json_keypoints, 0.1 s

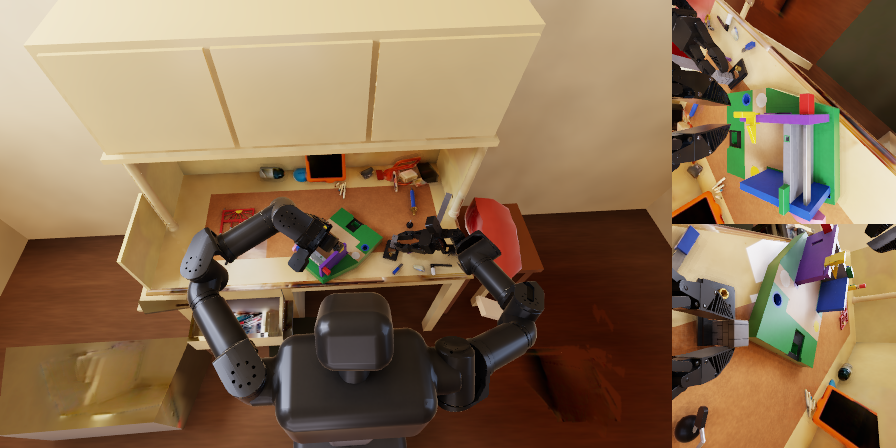R 542 -229 41, 32 80 -50, 93 -37 -1, 32. L 468 15 180, 34 -35 -87, 72 69 1, 21. Camera -165 36 1249, 55 -2 -83, -5 -100 -1
{"right": {"points": [503.3, -325.2, 101.2, 517.9, -219.1, 41.3, 565.7, -238.4, 41.0]}, "left": {"points": [426.7, 56.8, 284.5, 482.7, 29.0, 180.0, 452.9, 0.6, 179.8]}}

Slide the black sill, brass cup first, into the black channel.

{"right": {"points": [504.7, -325.6, 127.9, 534.7, -225.1, 68.7, 553.2, -232.6, 68.7]}, "left": {"points": [426.7, 56.8, 284.6, 483.2, 29.4, 180.1, 452.6, 0.1, 179.8]}}
